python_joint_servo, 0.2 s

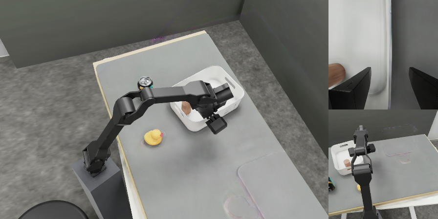R joints -22 121 105 -56 -10 -12, 454 -153 98, 34 6 -94, -13 -98 -11, 44. Camera -154 -596 1217, 37 43 -83, 76 -65 0
arm.servo_j([-0.391, 2.109, 1.833, -0.985, -0.183, -0.207])
arm.gripper.move(0.044)

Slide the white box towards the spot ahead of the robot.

arm.servo_j([-0.385, 2.140, 1.799, -0.920, -0.184, -0.200])
